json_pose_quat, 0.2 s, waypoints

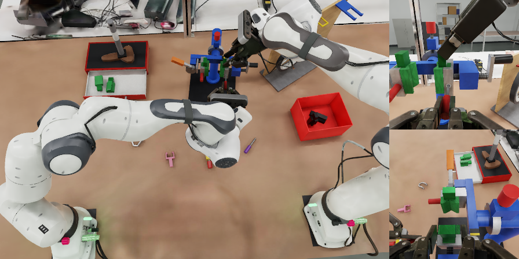R 511 -131 378, 8 65 -76, 99 -13 -1, 39. L 438 -123 313, 96 -13 -26, -14 -99 0, 14. Camera -164 24 1267, 41 -2 -91, -6 -100 -1
{"right": {"position": [0.511, -0.131, 0.378], "rotation": [0.232, -0.705, -0.618, -0.259], "gripper": 0.039}, "left": {"position": [0.438, -0.123, 0.313], "rotation": [0.041, 0.793, -0.054, 0.605], "gripper": 0.014}}

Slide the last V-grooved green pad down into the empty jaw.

{"right": {"position": [0.507, -0.148, 0.398], "rotation": [0.231, -0.706, -0.618, -0.257], "gripper": 0.038}, "left": {"position": [0.448, -0.124, 0.313], "rotation": [0.042, 0.792, -0.053, 0.607], "gripper": 0.000}}
